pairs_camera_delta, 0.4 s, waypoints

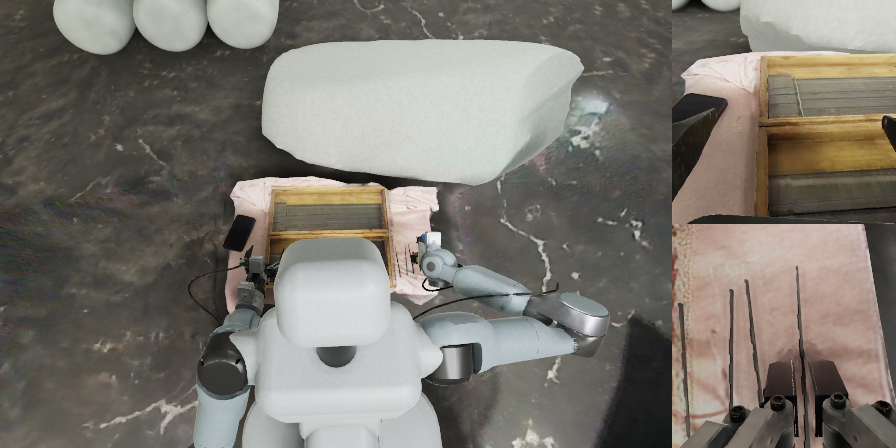R 292 111 1402, 2 -1 100, 100 1 -2, 8. L -218 74 1289, 11 -70 71, 99 7 -9, 101. Camera 1533, -2 -50 -87

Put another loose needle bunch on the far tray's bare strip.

R: position x=+2 y=+0 z=-3 rotation rx=-0.5 ry=+0.4 rz=-0.2 grip=-8
